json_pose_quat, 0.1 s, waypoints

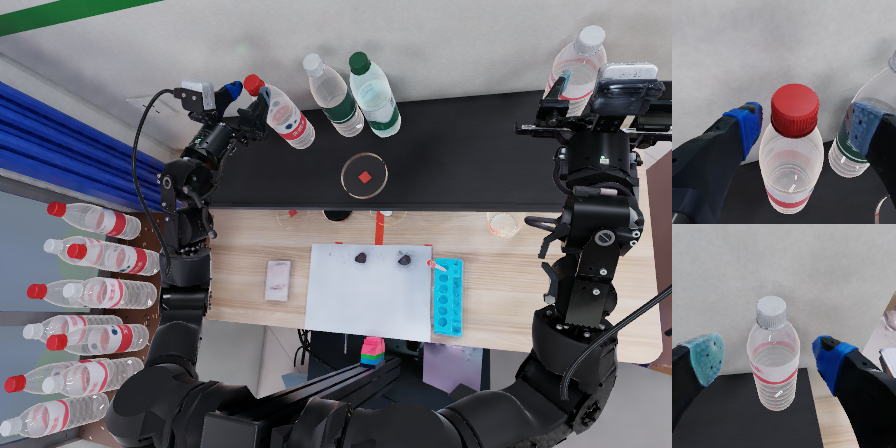R 442 -350 412, 96 -12 -24, -12 -99 0, 56. L 499 145 388, 92 -30 -26, -31 -95 1, 53. Camera 151 -212 897, 20 34 -92, 8 -94 -33
{"right": {"position": [0.442, -0.350, 0.412], "rotation": [0.036, 0.786, -0.048, 0.616], "gripper": 0.056}, "left": {"position": [0.499, 0.145, 0.388], "rotation": [0.100, 0.785, -0.123, 0.599], "gripper": 0.053}}

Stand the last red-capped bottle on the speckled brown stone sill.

{"right": {"position": [0.441, -0.350, 0.412], "rotation": [0.037, 0.787, -0.048, 0.614], "gripper": 0.057}, "left": {"position": [0.511, 0.143, 0.385], "rotation": [0.093, 0.785, -0.119, 0.601], "gripper": 0.013}}
